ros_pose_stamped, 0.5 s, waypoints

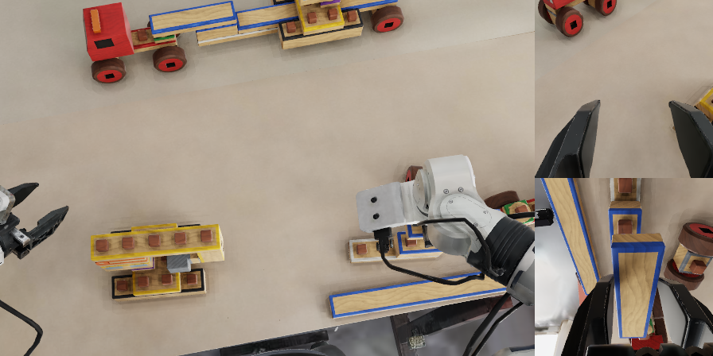R 256 -216 116, -3 -19 -98, 100 -2 -3, 31. L 336 280 118, 64 -58 -51, -67 -75 1, 49. Camera 70 17 929, 31 -3 -95, -10 -100 0
right_pose: {position: {x: 0.2562, y: -0.2160, z: 0.1160}, orientation: {x: 0.711, y: 0.697, z: -0.077, w: 0.055}}
right_gripper: {position: 0.0309}
left_pose: {position: {x: 0.3362, y: 0.2802, z: 0.1182}, orientation: {x: 0.812, y: -0.307, z: 0.463, w: 0.180}}
left_gripper: {position: 0.0492}

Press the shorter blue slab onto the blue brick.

right_pose: {position: {x: 0.2587, y: -0.2256, z: 0.0941}, orientation: {x: 0.712, y: 0.691, z: -0.095, w: 0.081}}
right_gripper: {position: 0.0000}
left_pose: {position: {x: 0.3373, y: 0.2846, z: 0.1195}, orientation: {x: 0.815, y: -0.301, z: 0.464, w: 0.173}}
left_gripper: {position: 0.0493}
